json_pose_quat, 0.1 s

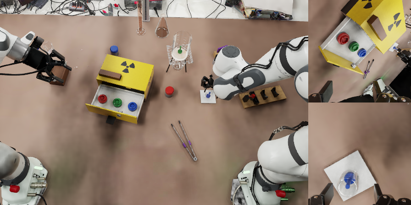R 413 -344 61, -1 -1 -100, -48 -88 1, 66. L 371 341 272, -14 -75 -64, 54 -60 59, 65. Camera -198 -30 1184, 44 -1 -90, 2 -100 2
{"right": {"position": [0.413, -0.344, 0.061], "rotation": [0.005, 0.969, -0.246, -0.004], "gripper": 0.066}, "left": {"position": [0.371, 0.341, 0.272], "rotation": [0.382, 0.876, 0.232, -0.180], "gripper": 0.065}}

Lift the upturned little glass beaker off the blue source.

{"right": {"position": [0.421, -0.338, 0.049], "rotation": [0.001, 0.968, -0.251, 0.000]}, "left": {"gripper": 0.064}}
